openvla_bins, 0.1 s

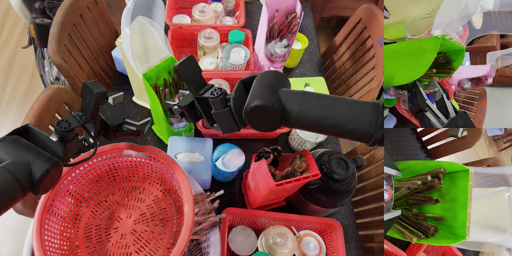R -41 -74 799, -53 -18 83, 71 -62 32, 43. L -139 -54 775, 65 -38 66, 71 62 -33, 102. Camera 880, 0 -48 -88

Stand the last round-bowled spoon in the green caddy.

128 130 133 128 128 128 76 128 128 128 128 128 128 247
